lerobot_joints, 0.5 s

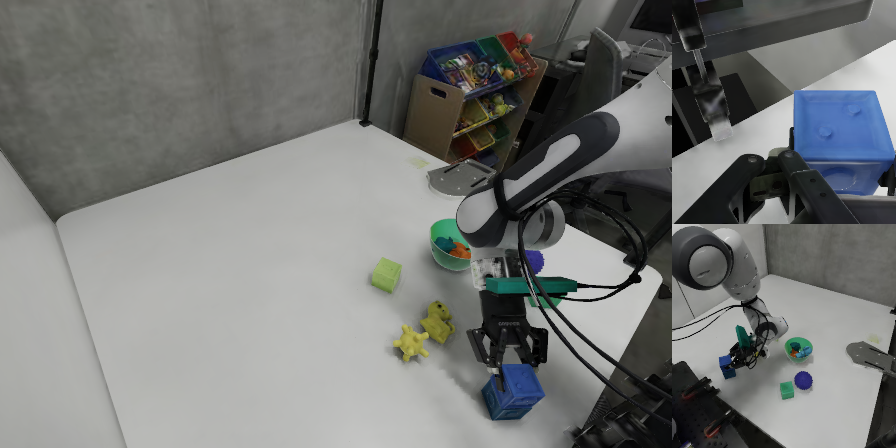R joints -4 49 9 -112 21 105 16, 333 138 83, -78 39 -49, 45 89 -1, 49. Camera 281 543 655, 65 -38 -67, -47 -88 4
{"j1.pos": -4.2, "j2.pos": 49.0, "j3.pos": 8.6, "j4.pos": -112.3, "j5.pos": 20.9, "j6.pos": 104.7, "j7.pos": 15.8, "grip.pos": 55}

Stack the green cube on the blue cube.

{"j1.pos": -4.2, "j2.pos": 49.3, "j3.pos": 8.6, "j4.pos": -112.1, "j5.pos": 20.9, "j6.pos": 104.7, "j7.pos": 15.8, "grip.pos": 99}
